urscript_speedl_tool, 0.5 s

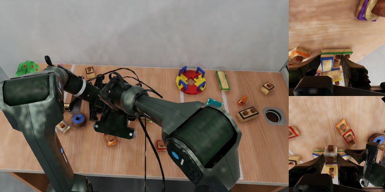R -59 638 382, 5 95 30, -97 -2 24, 31. L -117 683 451, 59 80 10, 6 -17 98, 56. Camera 712, 0 81 58, 100 0 0

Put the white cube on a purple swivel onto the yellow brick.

speedl(in_tool([-0.004, -0.001, -0.001, -0.01, 0.00, 0.00]), a=5) # right
rq_move(255) # right
speedl(in_tool([-0.001, 0.001, 0.000, 0.00, 0.00, 0.00]), a=5) # left
rq_move(215) # left
